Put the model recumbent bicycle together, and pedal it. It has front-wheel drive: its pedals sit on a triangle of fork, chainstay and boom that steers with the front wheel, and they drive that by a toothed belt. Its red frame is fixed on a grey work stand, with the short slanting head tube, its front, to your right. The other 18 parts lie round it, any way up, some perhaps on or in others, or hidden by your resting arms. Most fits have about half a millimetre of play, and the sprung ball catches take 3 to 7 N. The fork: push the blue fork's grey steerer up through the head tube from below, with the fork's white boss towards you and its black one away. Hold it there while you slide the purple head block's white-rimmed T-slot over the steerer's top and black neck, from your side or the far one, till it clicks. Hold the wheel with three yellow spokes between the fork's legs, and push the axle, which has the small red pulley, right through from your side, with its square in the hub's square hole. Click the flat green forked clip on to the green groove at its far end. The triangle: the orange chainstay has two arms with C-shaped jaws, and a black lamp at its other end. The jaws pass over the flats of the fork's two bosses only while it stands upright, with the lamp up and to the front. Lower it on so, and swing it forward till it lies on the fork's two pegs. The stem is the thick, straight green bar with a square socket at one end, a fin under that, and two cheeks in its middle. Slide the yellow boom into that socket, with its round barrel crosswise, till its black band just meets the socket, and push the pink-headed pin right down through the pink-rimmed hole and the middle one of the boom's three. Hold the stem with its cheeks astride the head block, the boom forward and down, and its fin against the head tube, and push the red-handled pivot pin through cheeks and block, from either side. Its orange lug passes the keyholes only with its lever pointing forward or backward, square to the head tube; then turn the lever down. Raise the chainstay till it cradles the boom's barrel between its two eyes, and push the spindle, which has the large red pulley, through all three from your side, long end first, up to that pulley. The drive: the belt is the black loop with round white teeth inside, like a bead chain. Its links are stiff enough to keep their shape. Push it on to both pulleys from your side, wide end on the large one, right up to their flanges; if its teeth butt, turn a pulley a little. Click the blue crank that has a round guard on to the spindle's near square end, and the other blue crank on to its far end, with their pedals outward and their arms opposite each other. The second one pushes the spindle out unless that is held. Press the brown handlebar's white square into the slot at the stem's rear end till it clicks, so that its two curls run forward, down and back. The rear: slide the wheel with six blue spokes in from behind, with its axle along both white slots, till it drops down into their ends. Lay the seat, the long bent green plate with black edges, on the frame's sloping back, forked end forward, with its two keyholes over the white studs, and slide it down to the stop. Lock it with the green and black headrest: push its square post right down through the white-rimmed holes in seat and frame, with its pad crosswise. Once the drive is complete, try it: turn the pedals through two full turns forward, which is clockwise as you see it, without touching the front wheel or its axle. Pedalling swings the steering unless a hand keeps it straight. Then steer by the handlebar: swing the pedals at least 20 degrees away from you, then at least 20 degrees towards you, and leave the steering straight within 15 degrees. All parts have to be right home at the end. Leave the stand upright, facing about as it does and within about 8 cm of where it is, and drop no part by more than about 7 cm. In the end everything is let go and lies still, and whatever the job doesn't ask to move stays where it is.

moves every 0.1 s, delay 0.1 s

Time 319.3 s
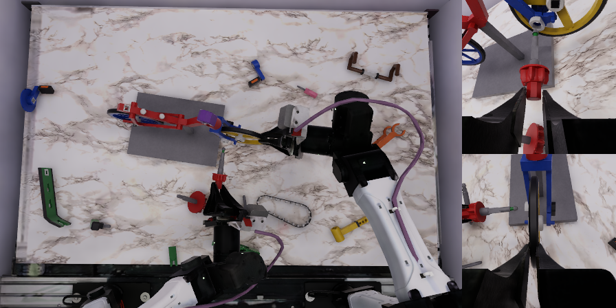C585 R517670275407533517520505598010 L495681249502521598588546489015

R491493509506498501491
R492493509506499501491
R495493507505499501491
R498495505504500501491
R499494504504500501491
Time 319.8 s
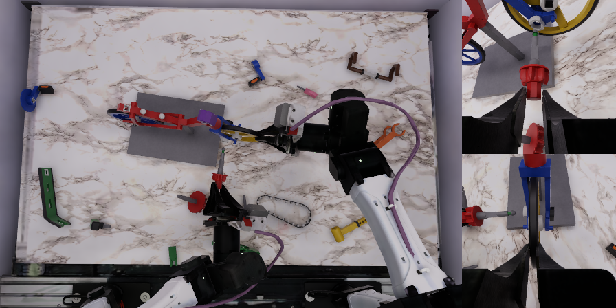C585 R515670276407533517519503598010 L495681249502521598588546489015

R499494504503500501491
R499494503503500501491
R499494503503500501491
R499494503503500501491
R499494503503500501491
R500499501501500500491
R502503500498501499491
R503507498497501499491
R503509497495501498491
R504510497495501498491
R506506496497501499491
R508502495499500500491
R508502495
R508502494
R508502494
R508502494
R507502494
R507502494
R506502493
R505502493
R504502493
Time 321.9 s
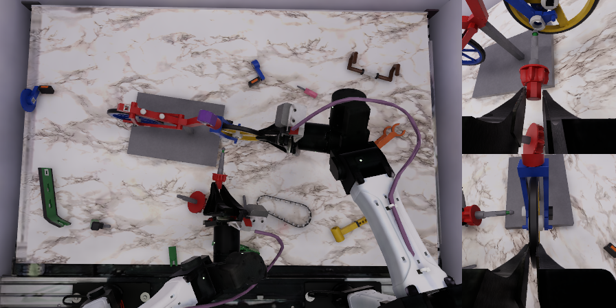C585 R516670276407532518519502598010 L495681249502521598588546489015

R502503493497500499491
R501504494496500499491
R501504494496500499491
R501504495496500499491
R501504496497500499491
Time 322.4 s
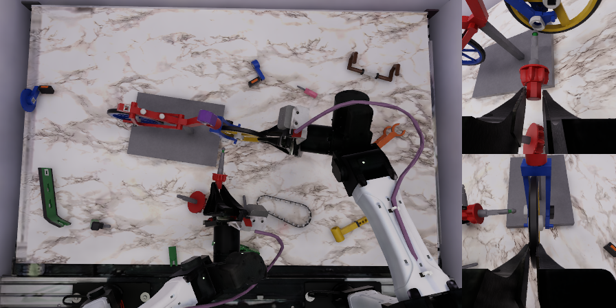C585 R517669275407532517519502598010 L495681249502521598588546489015

R500504498
R500503499
R500503499
R500503499
R500502499
R500502500
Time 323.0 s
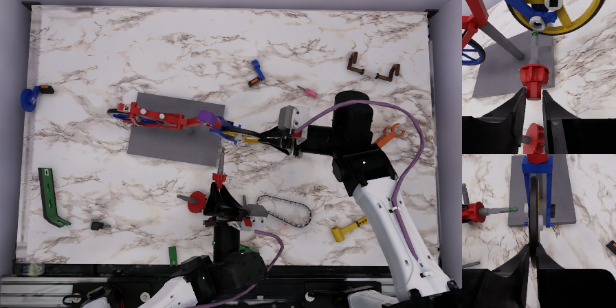C585 R517670275407533517519503598010 L495681249502521598588546489015

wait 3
R501502500501503500491
R501502500502505500491
R501503499504507501491
R501501500505508501491
R499499502504506501491
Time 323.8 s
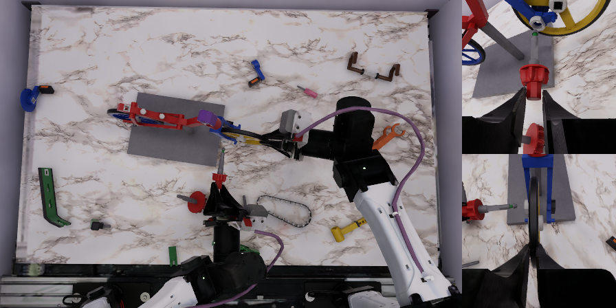C585 R518671273408532522523501597010 L495681249502521598588546489015

R498498505503504501491
R497497506502503500491
R497497506502503500491
R497497506503502500491
R497497505503502500491
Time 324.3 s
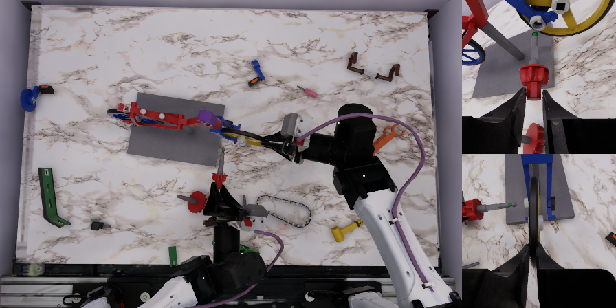C585 R519672273408532524526502597010 L495681249502521598588546489016

R497496505504501500491
R498497503503500500491
R498497503503500500491
R498497502
R498498501
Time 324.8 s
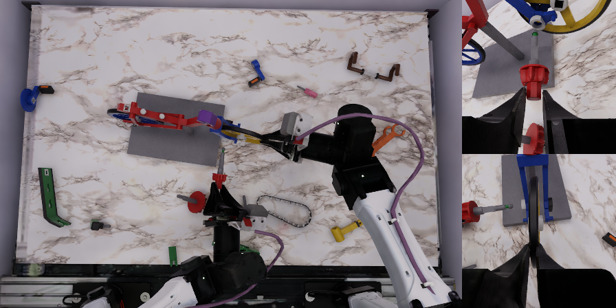C585 R518671275409531526527500596010 L495681249502521598588546489016

hold
hold
R503500500
R502500500
R502500499
R502500499
R502500499
R502500499
R502500499
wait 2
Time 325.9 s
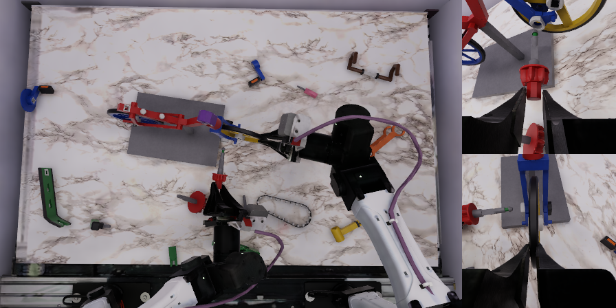C585 R517671274409531526527499596010 L495681249502521598588546489016

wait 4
R499501501
R498501502500499501491
R497502503
R496503504501498501491
R494504504
R493504506
R491505507
R488507507
R485508508
R483509508
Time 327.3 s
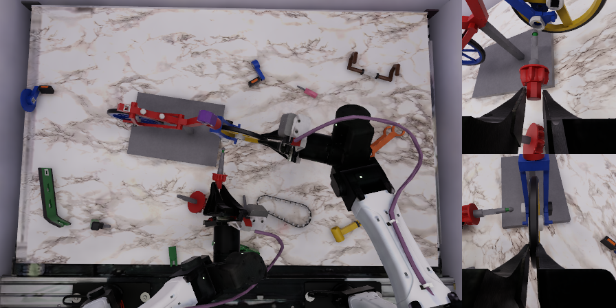C585 R517670274408531526526498596010 L495681249502521598588546489016

R482511509
R483511509
R485511509
R485511508
R484511508
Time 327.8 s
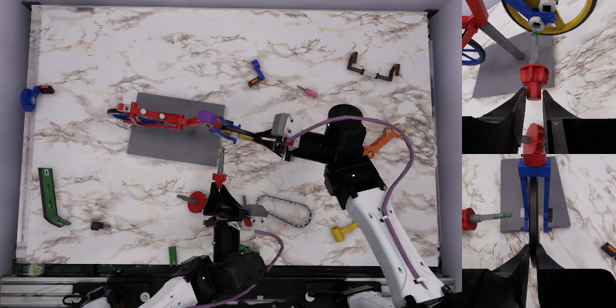C585 R514672275408530525526497597010 L495681249502521598588546489016

R485510507
R486509507
R488508506
R489507506
R490507506
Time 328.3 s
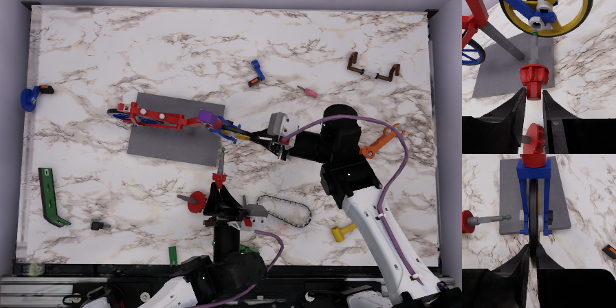C585 R513672276408530526526497597010 L495681249502521598588546489016

R490507506
R492506505
R496503504
R499500502
R500498502
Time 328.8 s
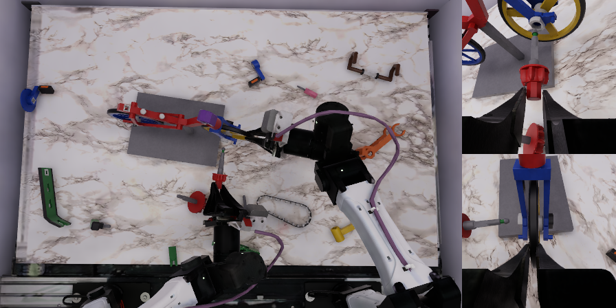C585 R510675277408531524525499597010 L495681249502521598588546489016

R500498502
R500498502
hold
hold
hold
